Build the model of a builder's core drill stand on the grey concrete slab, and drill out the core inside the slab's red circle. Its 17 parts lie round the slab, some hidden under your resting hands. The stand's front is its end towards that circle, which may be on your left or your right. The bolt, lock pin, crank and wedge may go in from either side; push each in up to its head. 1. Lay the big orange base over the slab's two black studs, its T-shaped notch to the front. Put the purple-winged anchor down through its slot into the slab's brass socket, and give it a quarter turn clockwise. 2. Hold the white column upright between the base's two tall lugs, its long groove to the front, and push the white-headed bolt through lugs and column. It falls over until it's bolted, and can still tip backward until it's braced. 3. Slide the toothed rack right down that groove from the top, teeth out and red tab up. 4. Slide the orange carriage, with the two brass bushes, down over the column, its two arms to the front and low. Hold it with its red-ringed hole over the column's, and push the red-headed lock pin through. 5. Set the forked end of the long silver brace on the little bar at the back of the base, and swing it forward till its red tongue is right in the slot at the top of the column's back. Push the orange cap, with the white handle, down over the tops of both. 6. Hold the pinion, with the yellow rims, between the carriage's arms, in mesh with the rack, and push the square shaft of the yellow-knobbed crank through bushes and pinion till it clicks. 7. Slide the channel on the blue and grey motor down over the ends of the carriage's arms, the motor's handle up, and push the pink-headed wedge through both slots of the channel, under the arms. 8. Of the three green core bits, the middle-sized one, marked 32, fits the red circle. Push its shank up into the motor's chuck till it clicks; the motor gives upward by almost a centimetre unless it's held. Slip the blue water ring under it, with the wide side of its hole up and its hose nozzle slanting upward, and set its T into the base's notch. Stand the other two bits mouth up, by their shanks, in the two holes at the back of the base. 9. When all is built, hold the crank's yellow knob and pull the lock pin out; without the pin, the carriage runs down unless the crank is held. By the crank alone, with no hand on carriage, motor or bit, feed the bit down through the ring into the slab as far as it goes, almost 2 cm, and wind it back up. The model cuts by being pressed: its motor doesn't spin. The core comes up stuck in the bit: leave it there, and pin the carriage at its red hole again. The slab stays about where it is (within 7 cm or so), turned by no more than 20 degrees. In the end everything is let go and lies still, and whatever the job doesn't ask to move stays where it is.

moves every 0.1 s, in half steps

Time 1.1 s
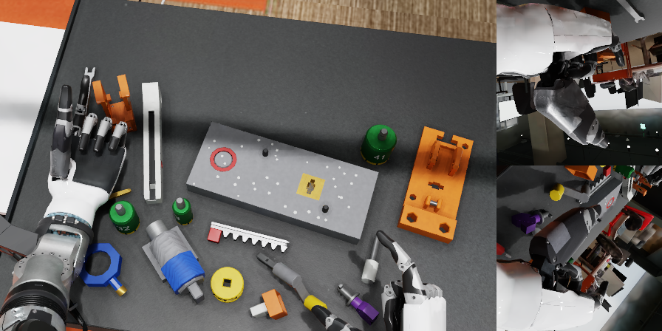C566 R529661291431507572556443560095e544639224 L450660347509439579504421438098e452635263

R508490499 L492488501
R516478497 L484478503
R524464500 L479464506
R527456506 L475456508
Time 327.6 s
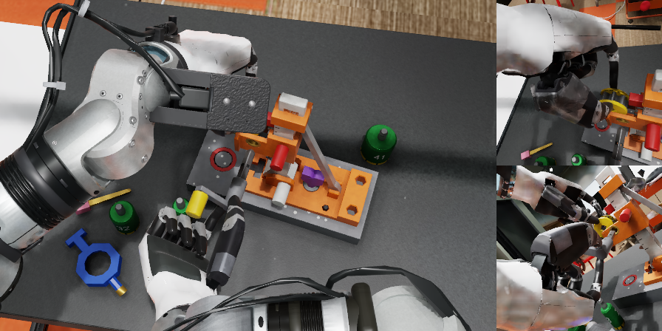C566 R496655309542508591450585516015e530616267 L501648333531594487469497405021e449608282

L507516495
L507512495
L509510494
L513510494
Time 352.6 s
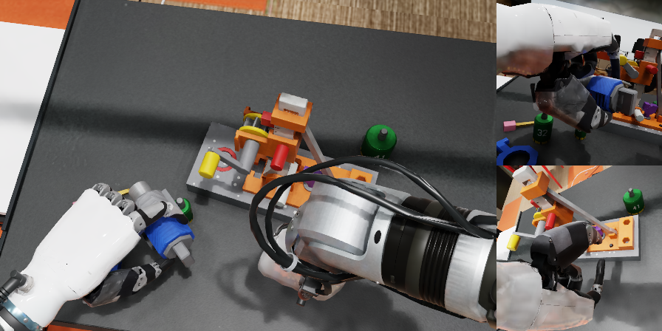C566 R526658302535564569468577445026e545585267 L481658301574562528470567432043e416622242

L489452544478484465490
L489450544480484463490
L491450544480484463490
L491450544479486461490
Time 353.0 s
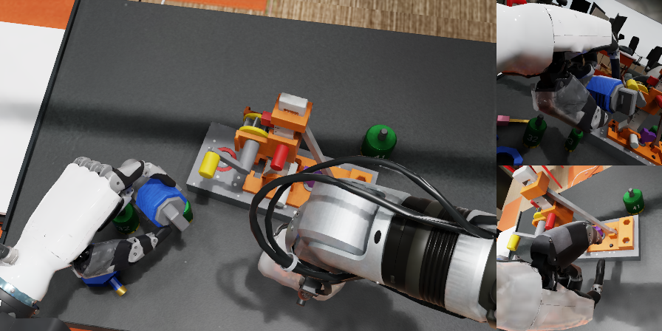C566 R526658302535564569468577445026e545585267 L480651308582549528491561421043e417623243

L493450544479486461490
L495450543481488461490
L497452543481488461490
L501452542481490461490
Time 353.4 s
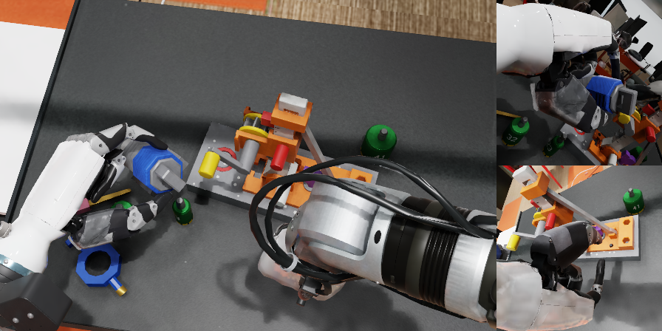C566 R526658302535564569468577445026e545585267 L479644315590533530510550414043e418624245

L503452540481492459490
L504456538481492461490
L506458536481492461490
L510460535481494461490
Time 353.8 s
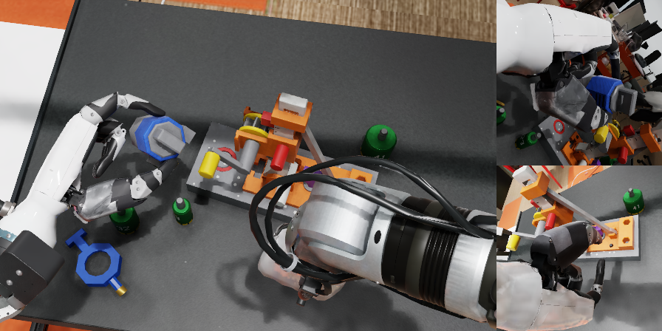C566 R526658302535564569468577445026e545585267 L480638321593515532526535410043e421627247

L513456532483496458490
L515456530483498458490
L515460528481498461490
L516464526481498461490
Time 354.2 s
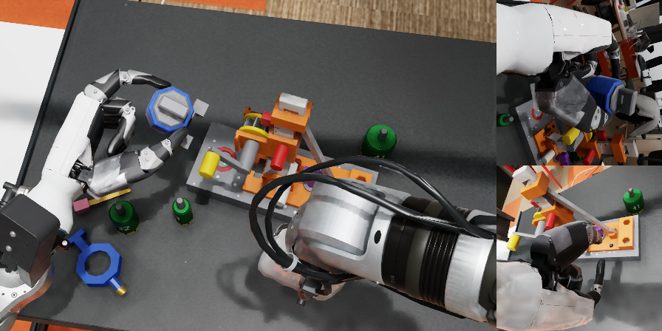C566 R526658302535564569468577445026e545585267 L482632326594497535535515408043e424629250

L520466523481500461490
L524472520483500460490
L525478516481500461490
L524492512484502466490
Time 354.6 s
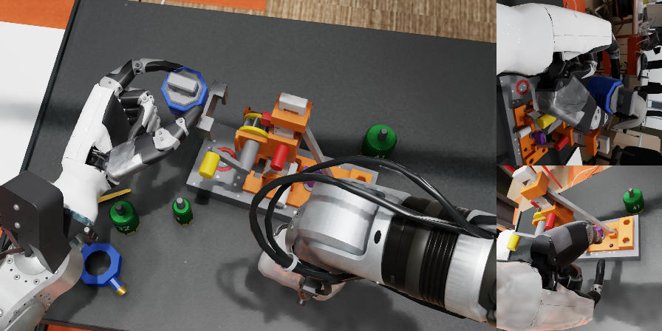C566 R526658302535564569468577445026e545585267 L486630329590480538538494408043e429632252

L522502509485502472490
L519502505490502479490
L514500500498504488490
L512500498503504493490
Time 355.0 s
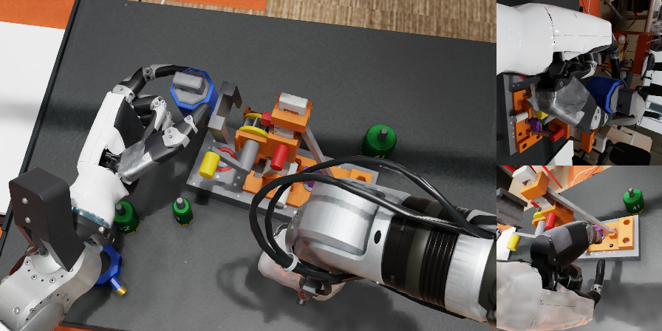C566 R526658302535564569468577445026e545585267 L487633330587473541538483409043e432635252

L510502498506504497490
L512502496506504497490
L512500496506504499490
L512494496506504499490
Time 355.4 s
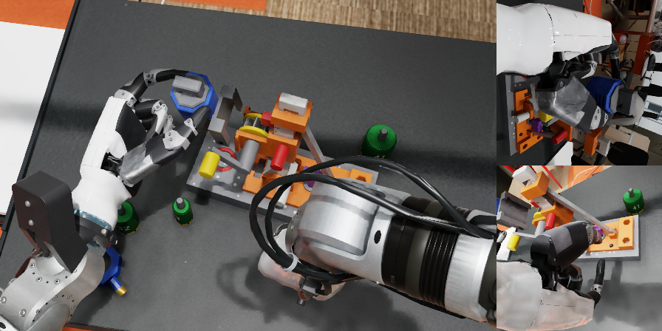C566 R526658302535564569468577445027e545585267 L487635331586472542538481409043e433636251

L511492494506504501490
L513488494506504501490
L513486494506506501490
L513486494506506501490
L513486494506506501490
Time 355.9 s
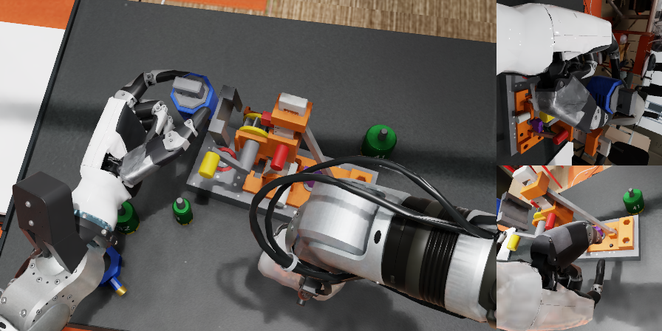C566 R526658302535564569468577445027e545585267 L488635331587472541538481409043e433636251

L512488496506504501490
L510490496
L504494497
hold
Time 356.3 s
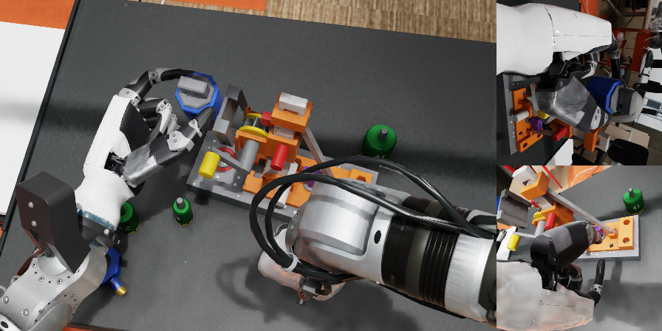C566 R526658302535564569468577445027e545585267 L489634330587472540536484408043e433636252

hold
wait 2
L502504502
L502510502
L502514502500498500490
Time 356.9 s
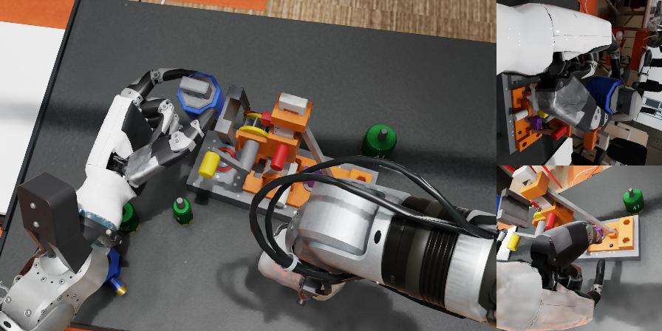C566 R526658302535564569468577445027e545585267 L489634330587471539536484408043e434636252

L502516500500496502490
L504512501498496502490
L505510505495496505490
L505508505493496505490
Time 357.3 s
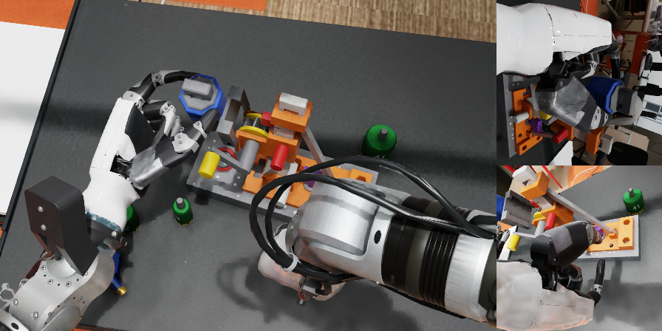C566 R526658302535564569468577445027e545585267 L490635330587473542539484409043e435637252

L509504503494500503490
L508502501496500503490
L507504503
L505504503496500503490
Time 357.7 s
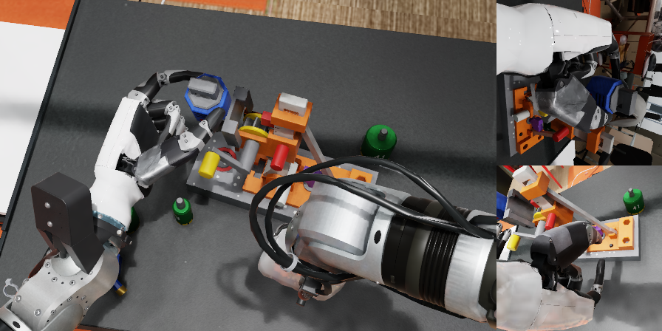C566 R526658302535564569468577445027e545585267 L491635331587474542539483409043e435636252

L505504505
L503504506
L503504506496500501490
L501506508
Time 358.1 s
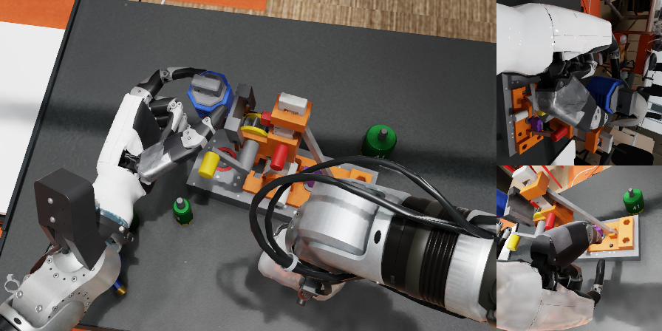C566 R526658302535564569468577445027e545585267 L492635331587475542538483409043e435636253

L502506510494500501490
L499506508
L499506504
L496506503
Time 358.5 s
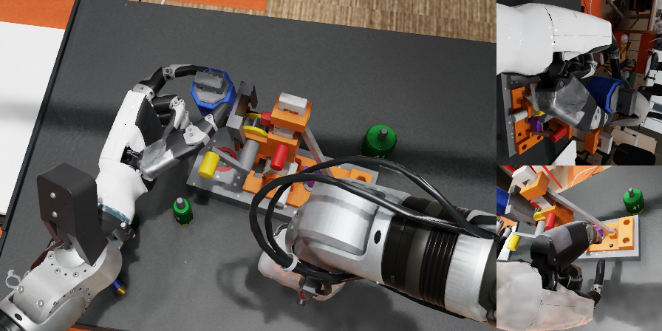C566 R526658302535564569468577445027e545585267 L492635332588476541538483409043e436636254

L496506503
L496506503
L498504502
L498504502
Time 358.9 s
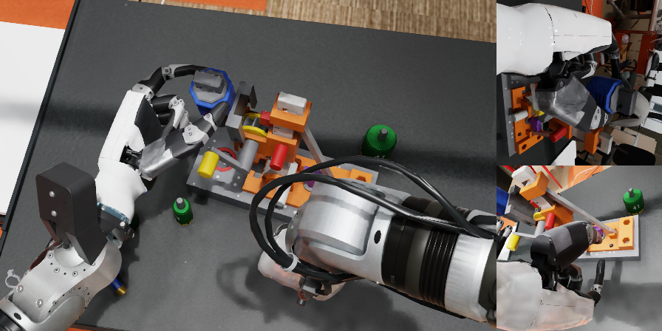C566 R526658302535564569468577445027e545585267 L492635332588476542538482409043e435636254

L498504502
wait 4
L500504500
L500504498502500502490
L498504498
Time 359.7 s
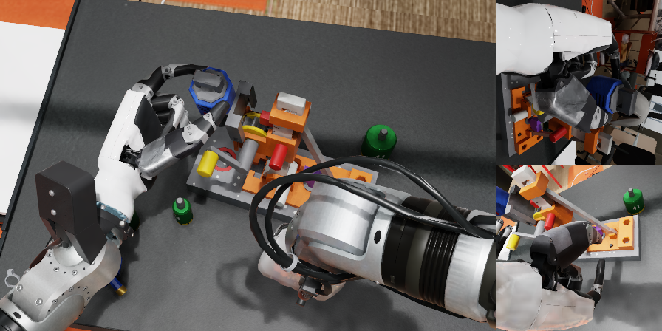C566 R526658302535564569468577445027e545585267 L492635332588476541538482409043e435636254

hold
L498502498501500504490
hold
L500504498
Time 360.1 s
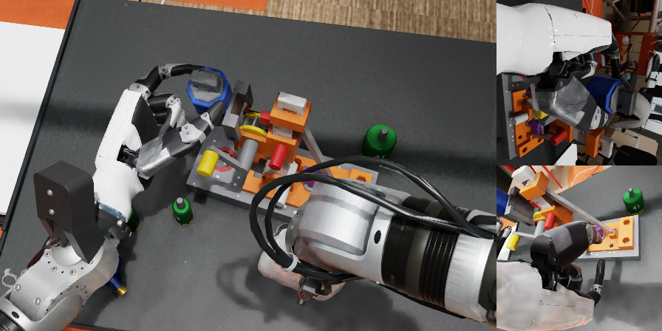C566 R526658302535564569468577445027e545585267 L491636333588477542539482410043e435635254

hold
L500494498
L500494498
L500494498
L500494500
L500496500
L500496500
L500496500
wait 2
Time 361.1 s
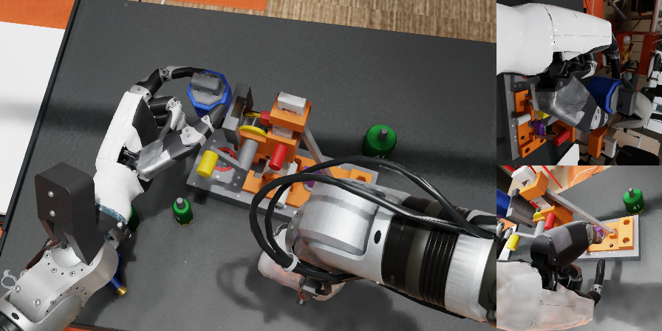C566 R526658302535564569468577445027e545585267 L491636332588478542539483409043e435635254

L502498502498502500490
L503500504
L503500504496504501490
L503502506494502501490
L503502506492502501490
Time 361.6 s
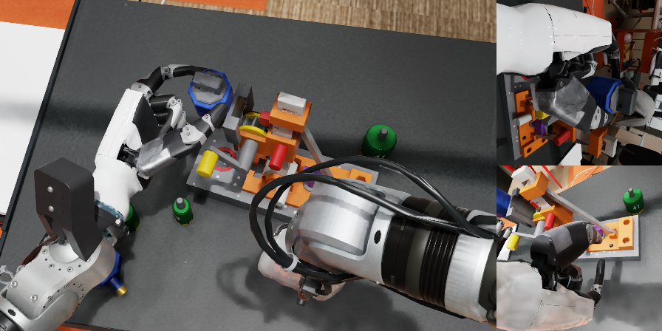C566 R526658302535564569468577445027e545585267 L492636333589479540537483409043e434635255

L503502508492500501490
L503502508492500501490
L503502508490500502490
L503504506488500504490
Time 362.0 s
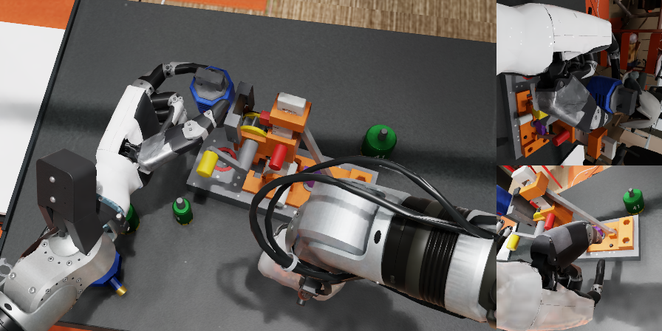C566 R526658302535564569468577445027e545585267 L492636334589482541538480410043e434634256

L503504506488498504490
L503504506490498504490
L503506506490498502490
L503508506490500502490
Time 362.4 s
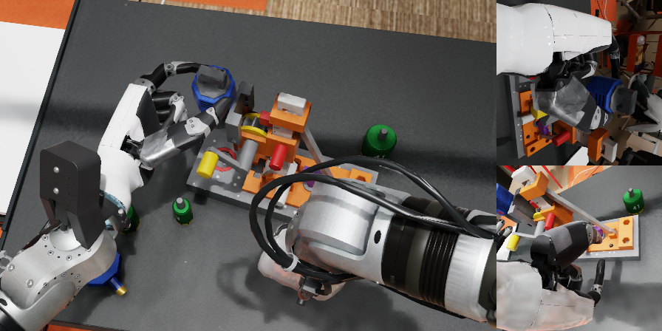C566 R526658302535564569468577445027e545585267 L492637334589486543539477411043e433633257

L503508506490500502490
L503508506490500504490
L503506504492500501490
L501504504
